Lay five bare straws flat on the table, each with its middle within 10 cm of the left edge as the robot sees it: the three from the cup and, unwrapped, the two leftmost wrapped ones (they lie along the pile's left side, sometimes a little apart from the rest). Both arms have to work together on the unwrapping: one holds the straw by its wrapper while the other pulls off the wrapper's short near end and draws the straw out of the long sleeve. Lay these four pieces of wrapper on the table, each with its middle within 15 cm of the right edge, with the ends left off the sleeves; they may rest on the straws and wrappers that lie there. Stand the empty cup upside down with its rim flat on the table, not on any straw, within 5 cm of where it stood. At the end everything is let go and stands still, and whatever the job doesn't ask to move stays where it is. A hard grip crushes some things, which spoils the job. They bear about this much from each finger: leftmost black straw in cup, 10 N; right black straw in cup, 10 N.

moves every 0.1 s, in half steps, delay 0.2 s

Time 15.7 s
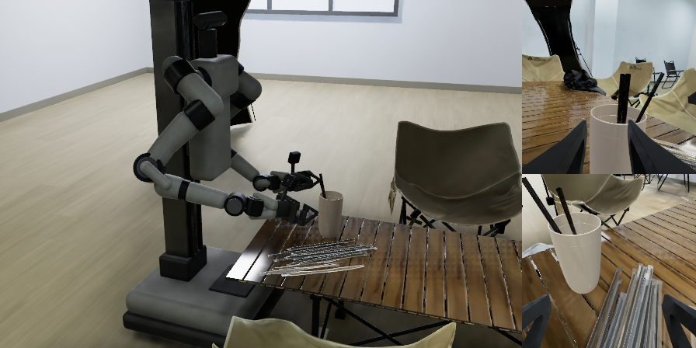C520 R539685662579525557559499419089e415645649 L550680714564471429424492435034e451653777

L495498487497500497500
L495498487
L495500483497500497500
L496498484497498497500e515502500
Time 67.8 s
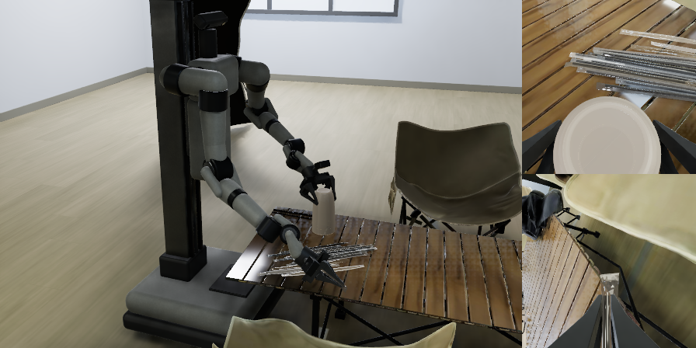C520 R556708583580548464442578475006e466650660 L558695699540557428412501452074e496633800

hold
L500504500
L500508500
L500510500
L500500500
L500500500
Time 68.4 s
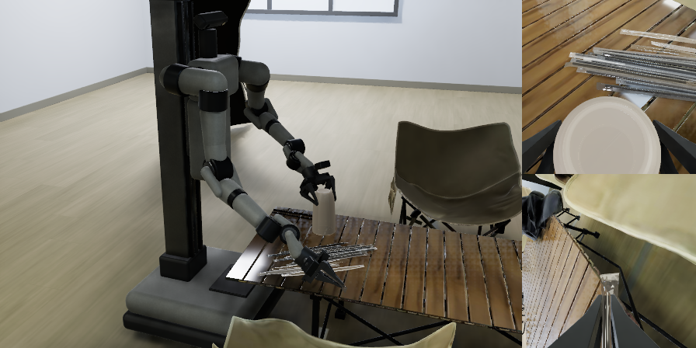C520 R556708583580548464442578476006e466650660 L558695699540557428412501452074e496633800

hold
hold
L498502501500500500517
L498502501500500500517
L498500501500500500512
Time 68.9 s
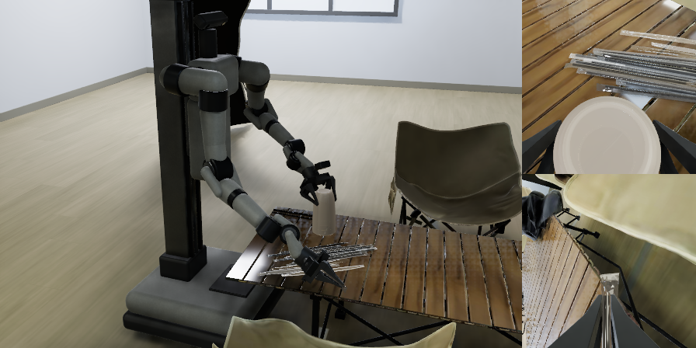C520 R556708583580548464442578476006e466650660 L558695699540557428412501452078e496634800

hold
hold
hold
hold
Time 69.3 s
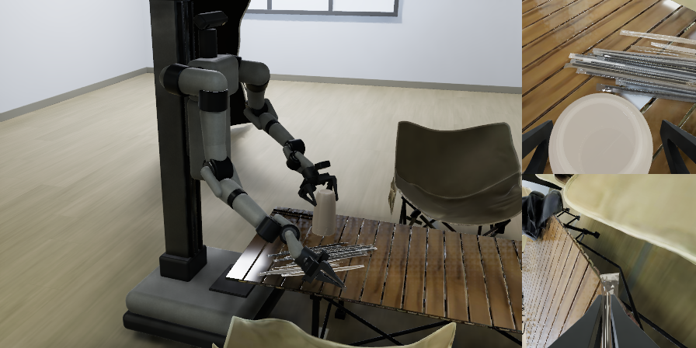C520 R556708583580548464442578476006e466650660 L558695699540557428412501452089e496632802

L489484521
L476466544
L471462558
L473466562
L468464560
L468464560
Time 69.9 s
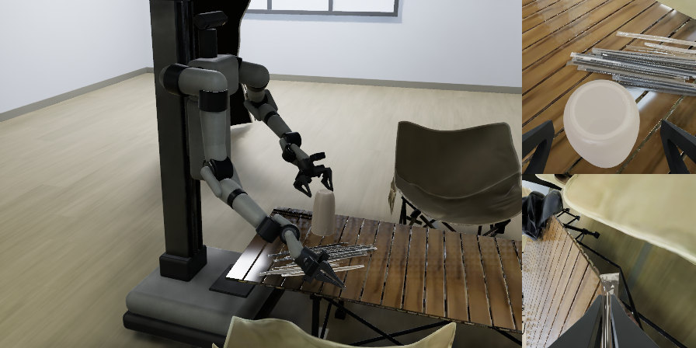C520 R556708583580548464442578476006e466650660 L552687707539556427412500453089e497622809

L481484540
L494500517
hold
hold
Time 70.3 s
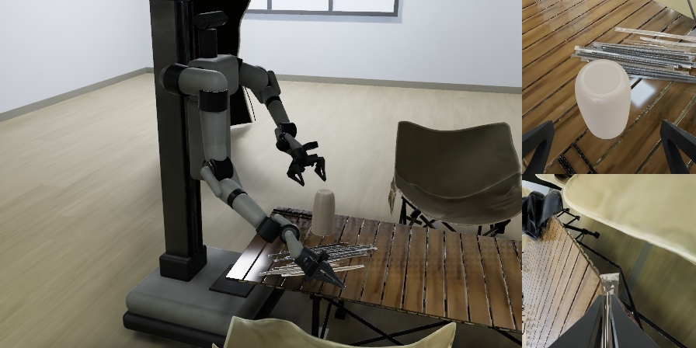C520 R556708583580548464442578476006e466650660 L548683714539557428412501453089e500609814

hold
hold
L474508489500510500460
L447516475503524501460
L439518470503528503460
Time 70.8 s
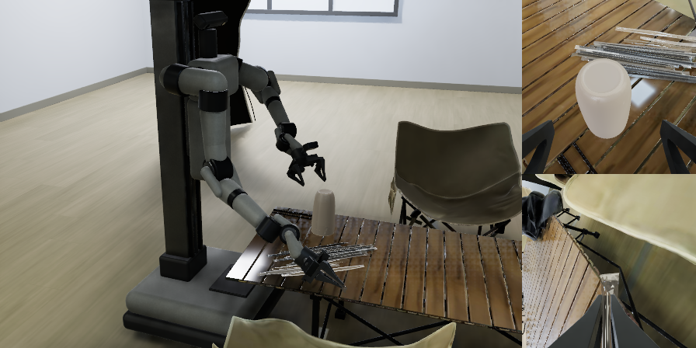C520 R556708583580548464442578476006e466650660 L548683714539557428411502454076e500609814

L439514466501526504472
L437516460501526502488
L445516464501522502500
L458516454501516504500e498534479
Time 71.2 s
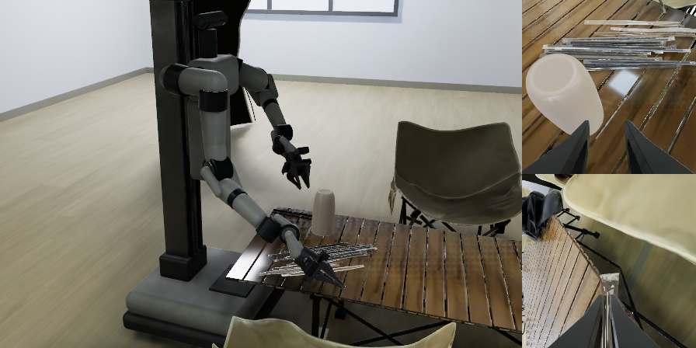C520 R556708583580548464442578476006e466650660 L536687708524560423404502472026e498613813

L466518440503514501500e502546467
L486510448501512497500
L506506444500504496500
L502518435504498499500
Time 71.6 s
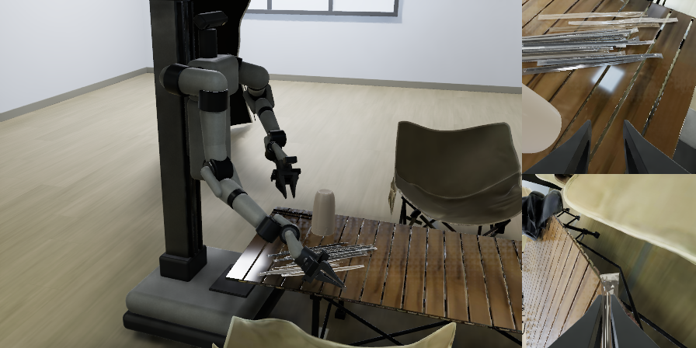C520 R556708583580548464442578476006e466650660 L526692700514562423402498480026e496621810

L496518424501498502500
L502514424501496502500e508556437
L512514427502494499500e514548432
L520512424503492497500
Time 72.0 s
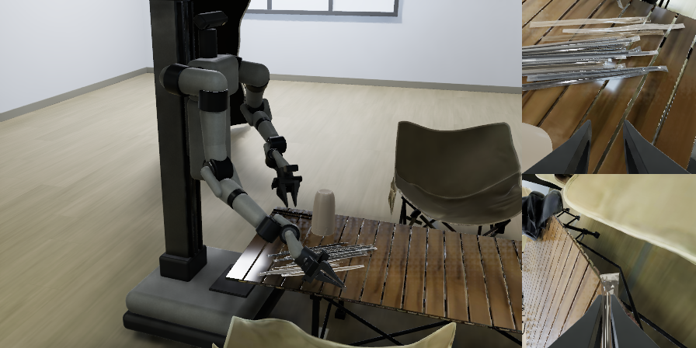C520 R556708583580548464442578476006e466650660 L526697687515564425402498479026e494634799

L515506445501494497500
L512506444499494498500
L511514435504492499500
L509518425504492499500
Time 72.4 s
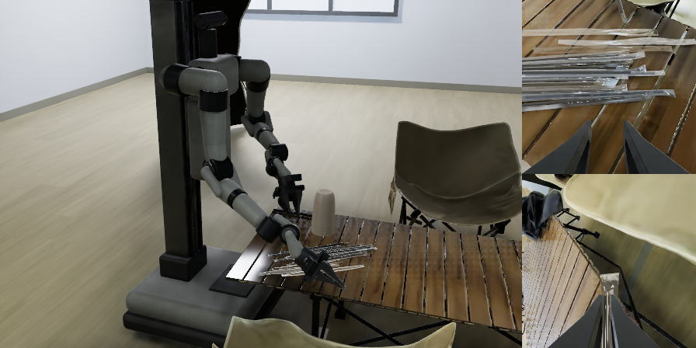C520 R556708583580548464442578476006e466650660 L528699676518565426403498474026e494642788

L507502441
L512508448501494497500
L513516439504492499500e484528427
L508516428504492500500e480528416
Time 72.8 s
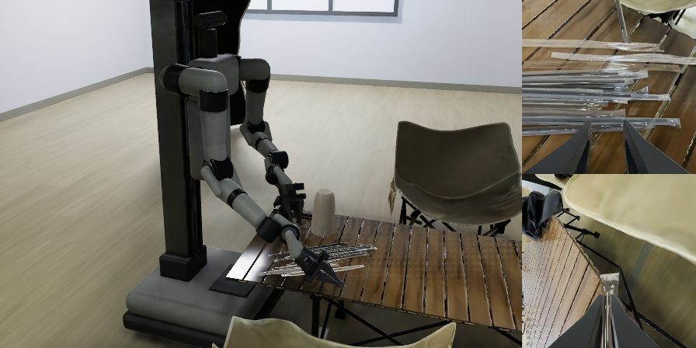C520 R556708583580548464442578476006e466650660 L530704664522567430405499469026e493649774

L503502441
L503506454500496500500
L506510461502496499500
L505510464
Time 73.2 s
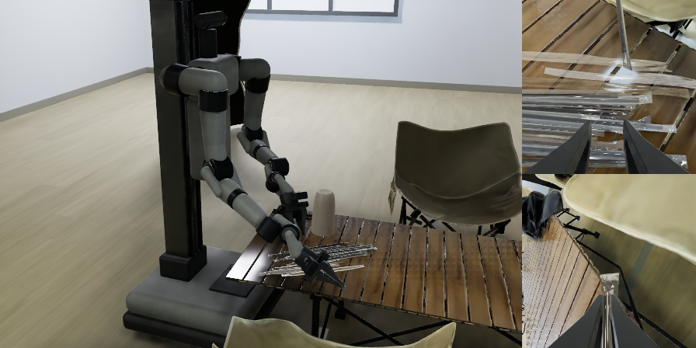C520 R556708583580548464442578476006e466650660 L531705653525568431406499465026e491653763

L506500466499496498500
L508504476e482508466
L507502480502498499500e482506471
L499504481
